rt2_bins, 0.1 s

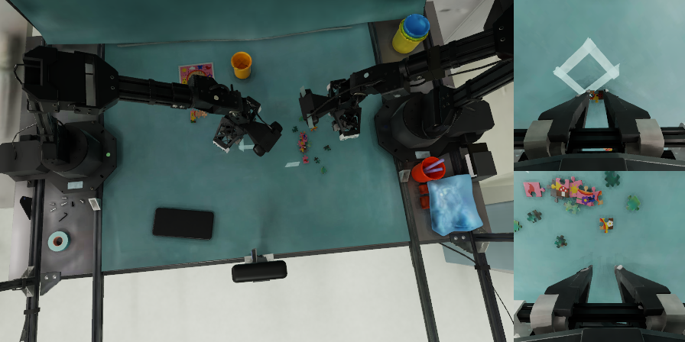R 30 -253 40, 1 0 -100, 100 9 1, 28. L 27 23 22, 0 1 -100, -74 67 1, 17. Camera -271 -8 861, 21 -1 -98, -10 -100 -1

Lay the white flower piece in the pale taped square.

0 128 128 128 128 128 128 150 132 137 128 128 128 141 205
